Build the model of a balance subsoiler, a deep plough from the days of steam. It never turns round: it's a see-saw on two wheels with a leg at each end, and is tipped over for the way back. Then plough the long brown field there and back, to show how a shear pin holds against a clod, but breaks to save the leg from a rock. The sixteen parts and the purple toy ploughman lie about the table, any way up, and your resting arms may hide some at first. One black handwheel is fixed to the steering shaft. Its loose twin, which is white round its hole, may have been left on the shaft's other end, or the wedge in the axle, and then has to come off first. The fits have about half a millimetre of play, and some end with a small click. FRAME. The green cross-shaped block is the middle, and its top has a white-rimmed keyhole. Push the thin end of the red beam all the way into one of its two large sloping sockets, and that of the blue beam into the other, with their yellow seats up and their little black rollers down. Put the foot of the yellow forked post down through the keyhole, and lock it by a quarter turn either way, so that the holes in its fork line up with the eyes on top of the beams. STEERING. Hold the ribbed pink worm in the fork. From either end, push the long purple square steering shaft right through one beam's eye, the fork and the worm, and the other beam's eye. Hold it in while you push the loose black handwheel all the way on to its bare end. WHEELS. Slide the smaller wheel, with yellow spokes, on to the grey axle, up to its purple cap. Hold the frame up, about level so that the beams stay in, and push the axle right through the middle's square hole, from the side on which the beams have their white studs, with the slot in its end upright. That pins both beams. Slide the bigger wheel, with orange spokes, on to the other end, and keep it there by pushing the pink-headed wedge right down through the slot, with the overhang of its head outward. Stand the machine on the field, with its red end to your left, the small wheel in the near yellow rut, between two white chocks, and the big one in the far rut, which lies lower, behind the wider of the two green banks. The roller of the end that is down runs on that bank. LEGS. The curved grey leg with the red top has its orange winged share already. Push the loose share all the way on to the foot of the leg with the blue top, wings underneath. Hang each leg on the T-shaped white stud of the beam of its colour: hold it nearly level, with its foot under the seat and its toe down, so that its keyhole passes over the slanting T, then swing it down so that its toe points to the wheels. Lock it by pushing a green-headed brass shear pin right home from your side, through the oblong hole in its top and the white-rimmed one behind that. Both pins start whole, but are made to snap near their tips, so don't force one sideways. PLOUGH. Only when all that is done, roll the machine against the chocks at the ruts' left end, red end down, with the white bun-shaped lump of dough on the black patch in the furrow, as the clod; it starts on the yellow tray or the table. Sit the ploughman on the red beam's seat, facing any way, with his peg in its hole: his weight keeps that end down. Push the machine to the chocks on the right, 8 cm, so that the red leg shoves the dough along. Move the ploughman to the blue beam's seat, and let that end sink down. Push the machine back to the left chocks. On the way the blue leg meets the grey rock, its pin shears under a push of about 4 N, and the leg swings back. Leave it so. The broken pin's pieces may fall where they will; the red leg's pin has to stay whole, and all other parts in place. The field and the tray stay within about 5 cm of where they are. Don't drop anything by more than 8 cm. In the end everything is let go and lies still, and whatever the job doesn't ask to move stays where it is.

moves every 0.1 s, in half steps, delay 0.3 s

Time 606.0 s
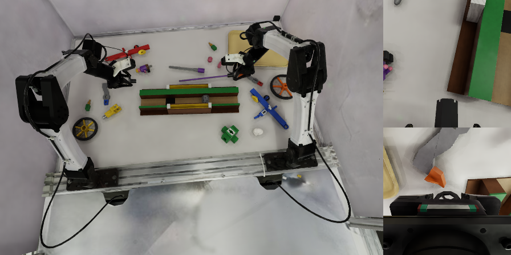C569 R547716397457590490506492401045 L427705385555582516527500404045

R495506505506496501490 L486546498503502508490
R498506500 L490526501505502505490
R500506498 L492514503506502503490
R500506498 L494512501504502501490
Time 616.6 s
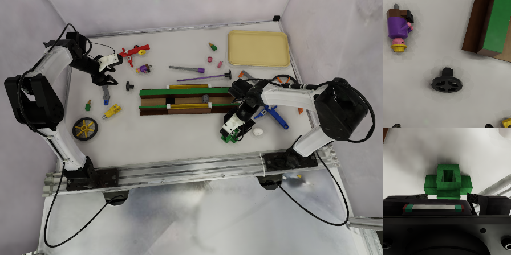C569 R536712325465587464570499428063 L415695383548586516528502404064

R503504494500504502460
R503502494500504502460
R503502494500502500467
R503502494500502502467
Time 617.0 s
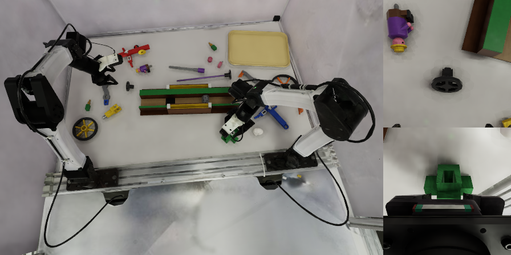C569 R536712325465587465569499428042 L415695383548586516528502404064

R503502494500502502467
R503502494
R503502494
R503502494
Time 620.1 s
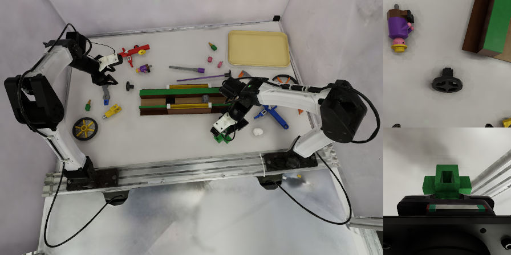C569 R525703321465586464566495425034 L415695383548586516528502404064

R289460550517564518490
R291458548515562518490
R338482542512554517490
R380504536510544517490
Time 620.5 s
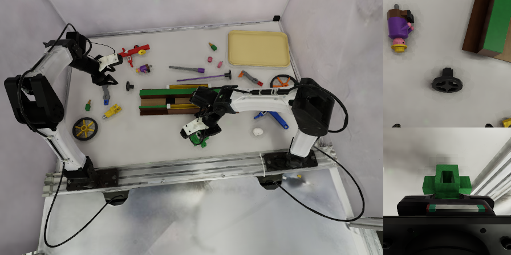C569 R500706319463588471549492413034 L415695383548586516528502404064

R428512538510532515490
R447508541512524517490
R453490543515516520490
R459490540515512518490
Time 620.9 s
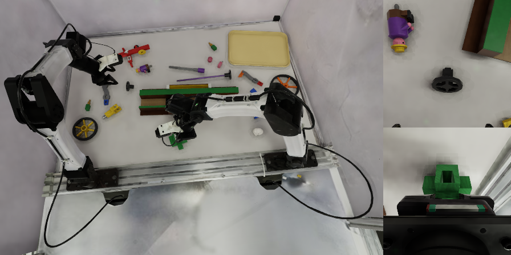C569 R481711318460589479531492405034 L415695383548586516528502404064

R465488537514510516490
R468488535514508514490
R470488534514508514490
R470488534514508512490
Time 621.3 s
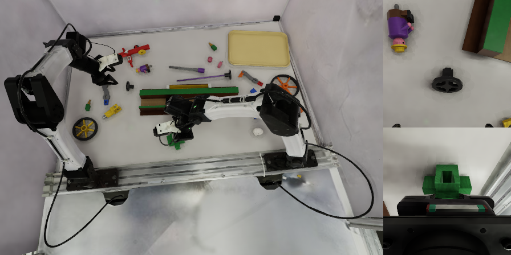C569 R479712319457588481527492404034 L415695383548586516528502404064

R474488532512508513490
R479488525510506511490
R484486518507504507490
R489486512503502506490
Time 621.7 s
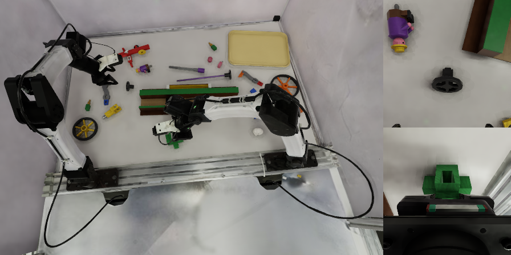C569 R477712321455588484525495403034 L415695383548586516528502404064

R495486507
R497488504
R496488503
R496488499
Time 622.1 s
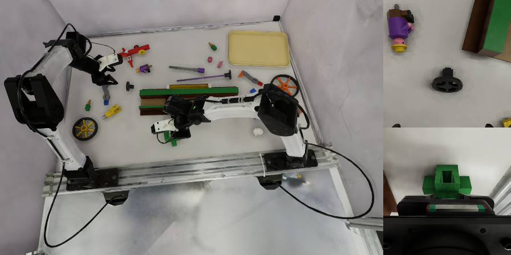C569 R475712323453587488523499403034 L415695383548586516528502404064

R496488499
R496488499
R496488499
R496488499
R496488499
R498490500
R500494498
R502496498
R502496500
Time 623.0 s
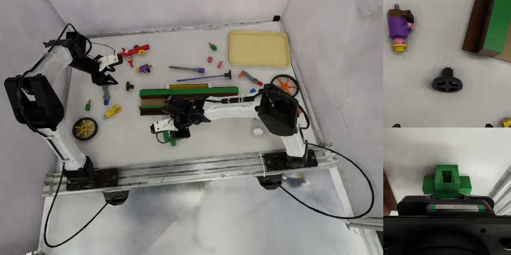C569 R475712323452587487524499403034 L415695383548586516528502404064

R502496500
R502496500
R500496500
R500498502
R501500504500498502490
R501504504
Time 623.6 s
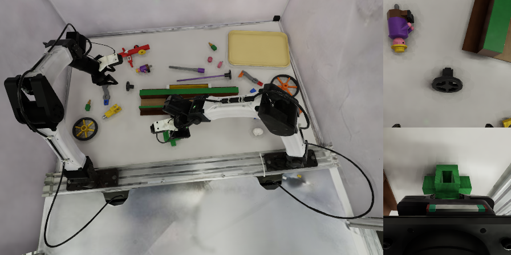C569 R475712323452587487524499403034 L415695383548586516528502404064

R501508504
R500512500
R499518496502500500490
R497518494
R499518496
R502518500
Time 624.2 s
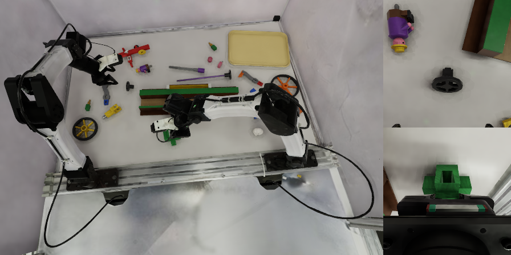C569 R475712323452586487523498403034 L415695383548586516528502404064

R502518500
R502518500
R504520499
R506520499
R508520499
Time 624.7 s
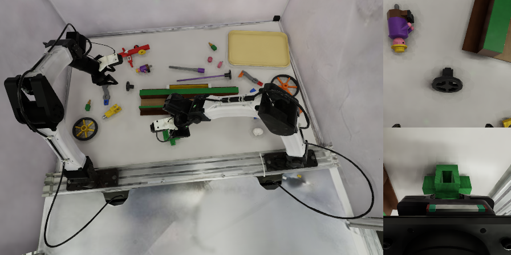C569 R474711324451586487523499403034 L415695383548586516528502404064

R506514499
R502510498
R502510498
R502510498
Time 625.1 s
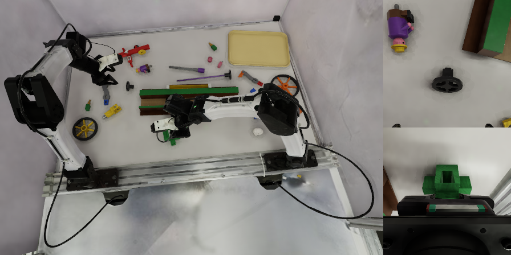C569 R475712324451586488523499403034 L415695383548586516528502404064

R501508496
R501508496
R501508496
R502508498
R500500500500500500490
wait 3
R500500500500500500523 L508514511496484503500
R500500500500500500523 L513528520491468505500
R500500500500500500522 L515524554493436505495
R500496500 L519518580494414503495
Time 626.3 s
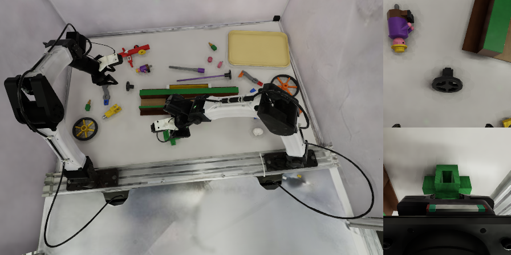C569 R475712324451586488523500403034 L415695383548586516528502404064

R500492500 L517522599494390501492
R500492500 L512528607494372499495
R500492500 L507532612492362499492
R500492500 L503528615494356499495
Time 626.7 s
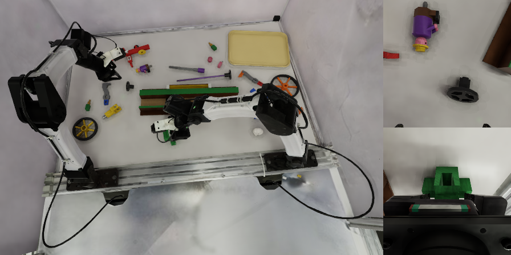C569 R475714324451587488523499403055 L417696390540588526551502414059

R500492500 L499518615498356500493
R500492500 L496516609498356500495
R500492500 L484524589500376500495
R500492500 L473536566498396500500
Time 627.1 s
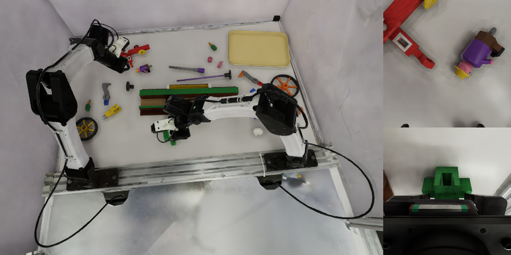C569 R475714324451587488523499403055 L422702407516591539593499463050

R500492500 L464548529494428501500
R500492500 L466550515494454503500
R500492500 L474534501495474505500
R500494500 L482516500499484504500
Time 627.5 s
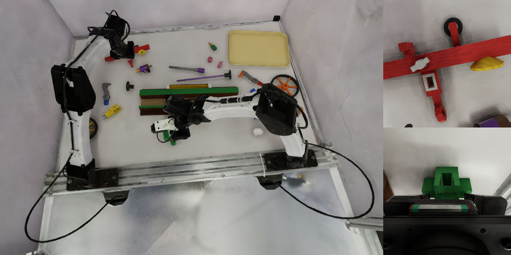C569 R475714324451587488523499403055 L423704421499590544600497507046

R500494500 L488504502501490504500
R498494500 L488500502503492504500
R498494500 L490500501503494506500
R498496500 L490500501501494506500
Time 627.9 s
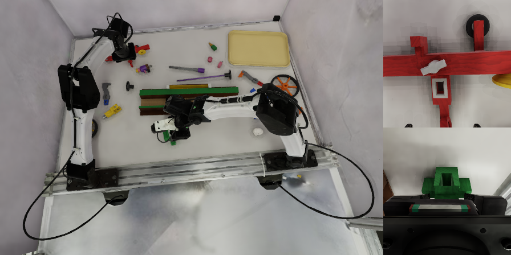C569 R475714324451586488523499403055 L421709421494591541598498520046

L490500501501496504500
L492500501
L496500501
hold
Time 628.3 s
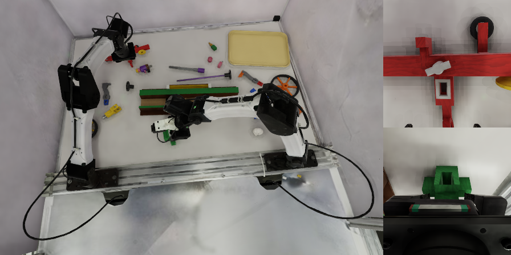C569 R475713324451586488523500403055 L420709421492591541598499522046

hold
hold
L493512507
L485522512500502498500
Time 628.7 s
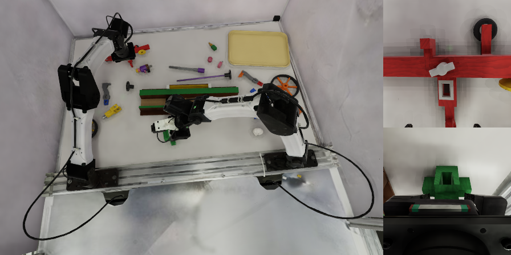C569 R475713324451586488523500403055 L419709421491591541597500523046

L486530516
L486534518
L491532521
L498526527503504496500
L499522526505506495500
L498520529505506495500
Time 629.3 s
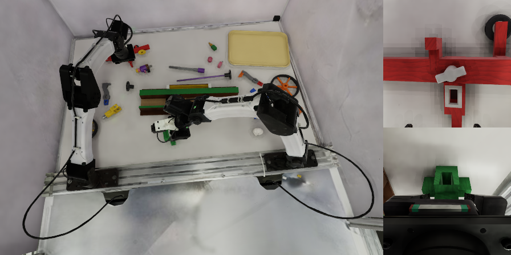C569 R475713324451586488523500403055 L417714422490592539597501524046

L497516521505506495500
L497514521506504497500
L499512520506504497500
L500512516504504497500
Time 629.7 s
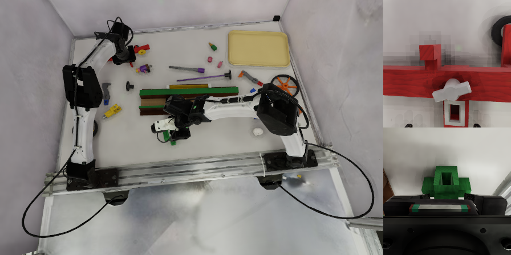C569 R475713324451586488523499403055 L417718424490592539597500524046

L500512514
L497508510
L504502512
L510498513506502499500
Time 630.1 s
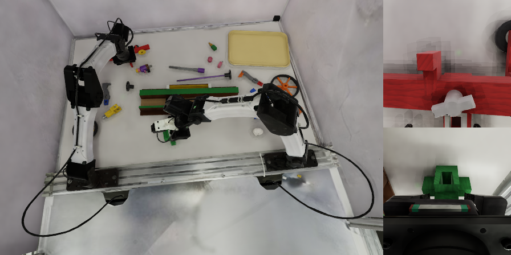C569 R475713324451586488523500403055 L416720425490591539597500524046

L514498512506502499500
L514498512506502499460
L508498513506502499460
L506500511504502499470
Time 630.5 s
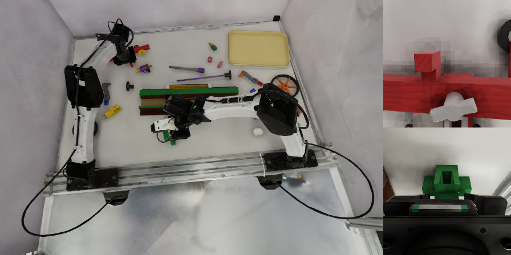C569 R475713324451586488523500403055 L417720425490591539597500524046

L508500511504502499480
L507500509504502499480
L505500507504502499480
L505502505
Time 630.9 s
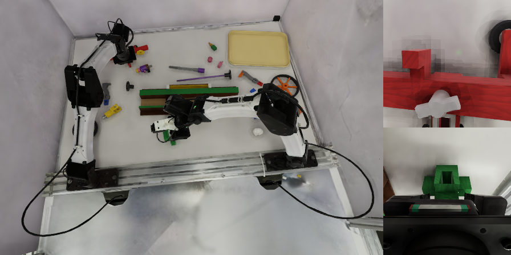C569 R475713324451586488523500403055 L417720426490591540597500524021

L505502505
L504502503
L504504499
L504506497
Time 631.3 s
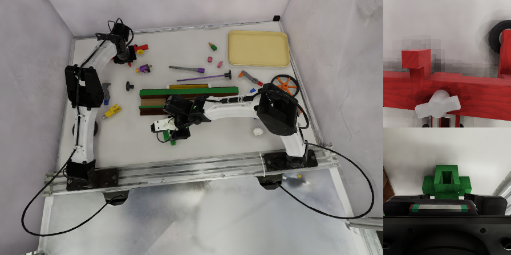C569 R475713324451586488523500403055 L417720427490591541597499524021

L503504496
L503502496
L503502496
L503502496
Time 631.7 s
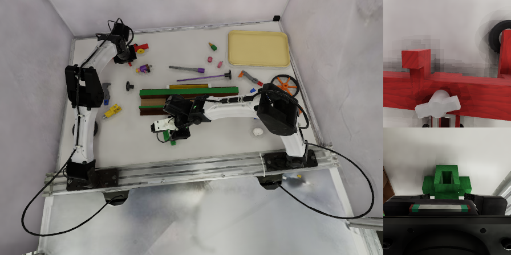C569 R475713324451586488523500403055 L417720427490590542597499524021

L503502496
L501502496
L501502496
R505468507499500504500 L496498497498498500490
R508434515497502506500 L490494497500496502490
R522404527495508507500 L496498499500498502490
R532380540493514509500 L502502500500500500490
R546364558485528508500
R560364575478540505500
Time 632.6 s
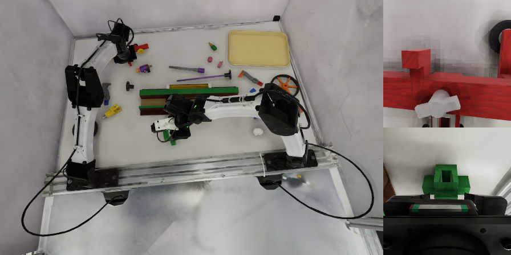C569 R475708324450586488523500403055 L417720427490590542597500524021

R571366577470548502494 L505476495498502498490
R579368574468552500494 L509450493498506498490
R589372561464552501493 L520426485500512498490
R598376551462552501500 L532400480502518500490
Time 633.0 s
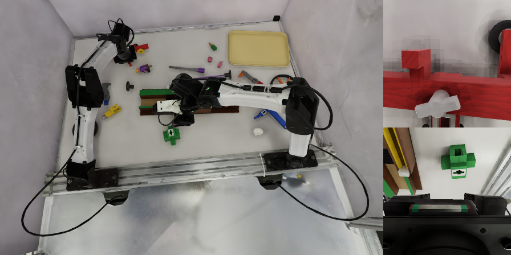C569 R479688333443582493510498400055 L417720427490590542597500524021

R608378540460554501500 L565370461514540502490
R613380533460554503500 L593342441525560505490
R620386520460554503500 L616332418535576505490
R624390510460554505500 L631324426549584504490
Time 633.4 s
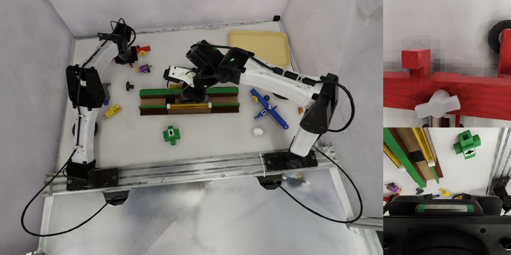C569 R490665345438578500484487402048 L420719424491592539598502518021

R628400495458554506500 L632336434557588500490
R627406487459552508500 L628354434557588502490
R609438485462550505500 L629364436559586504490
R589468488466546503500 L630364434559586504490
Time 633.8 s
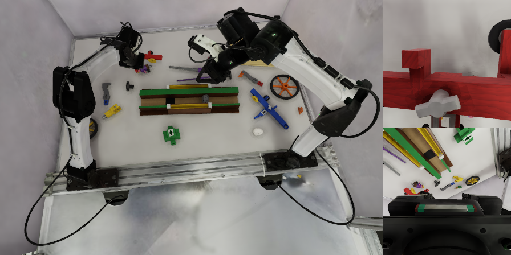C569 R510641350434574509456471415048 L439702404505588547597506478021

R541512488471528498500 L636362429563586504490
R501538492477514497500 L637358425565586501490
R480554505483506492500 L637360423567584501490
R474560514485502490500 L638364419569584501490
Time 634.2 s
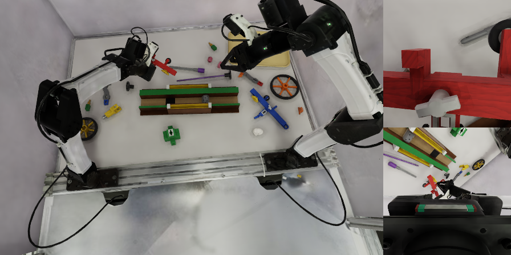C569 R524629349432572516441461429048 L455692391521580556582516445021

R476542517491502493500 L638368417570582499490
R481536521493502495500 L638372413572580496490
R484532518496500497500 L637370411574578494490
R486528514 L637368409576576492490
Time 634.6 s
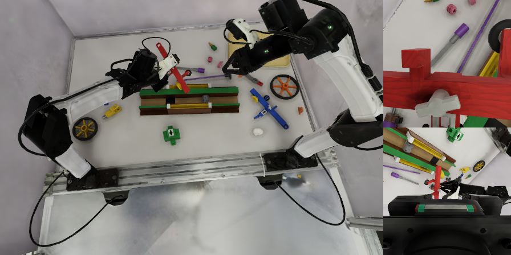C569 R525632347434574514438457435048 L476680376544567560552536422021

R486530514 L631366420573566488490
R488528514496500497500 L618366434570556483490
R489526512 L590378452558542482490
R491518509 L570390464550532481490
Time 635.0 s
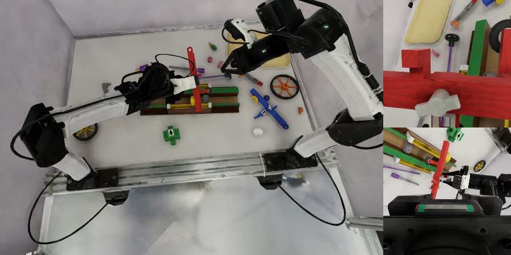C569 R524633347434574514438456435048 L497671360565554554518558421021

R495508505 L544408484534520481490
L530420498524512483490
L517430508516506482490
L513434510512504484490
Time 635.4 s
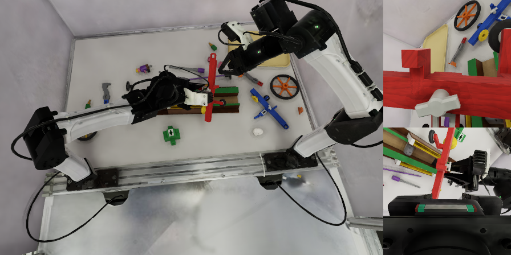C569 R522636349436575512437456436048 L510664350577541549502575434021

L513436510510504483490
L513438510510502485490
L511442509508502485490
L507456507506500487490
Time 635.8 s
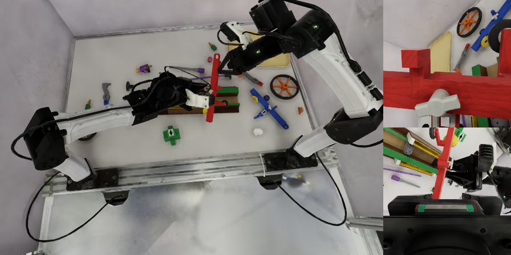C569 R522636349435575512437456436048 L511662349579538548500578437021

L503476506503500494490
L498494502
hold
hold
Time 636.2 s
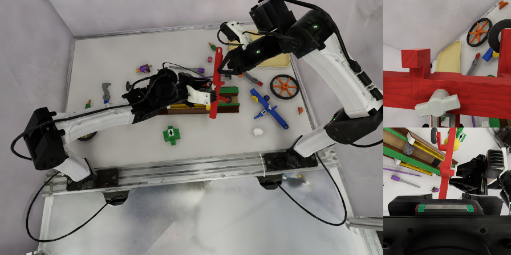C569 R522636349435575512437456436048 L513655350582531548504580440021

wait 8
R498504498
R494510499502500502500
R484522502502500500500
R477534507500500498500
R475526507
R473526510
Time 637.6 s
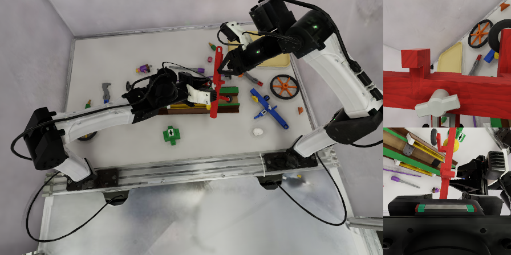C569 R522638349436576512436456437048 L514654350582531548504580441021

R473530512
R475530511
R478530513
R478528513
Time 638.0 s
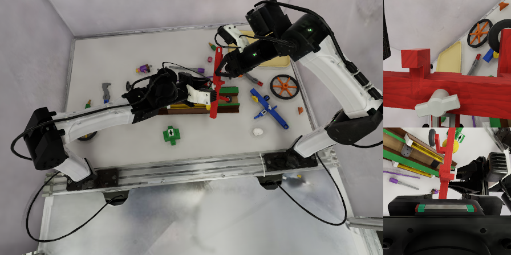C569 R520639349435575511437455437048 L513655350582531548504580440021

R478532513
R478532513
R476532513
R480528513
